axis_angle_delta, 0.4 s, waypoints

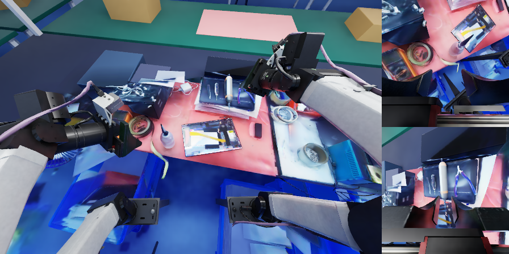R 420 -213 175, 79 14 -60, -15 -90 -40, 31. L 224 208 150, 53 -54 -65, -59 -79 17, 81. Camera 44 5 542, 48 0 -88, -2 -100 -1

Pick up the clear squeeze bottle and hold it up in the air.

right position: -5.6 4.1 0.3; rotation: -0.12 -0.21 0.97 33.9; gripper: 4.5
left position: 0.0 -4.6 -7.3; rotation: -0.35 -0.67 -0.65 33.1; gripper: 8.0
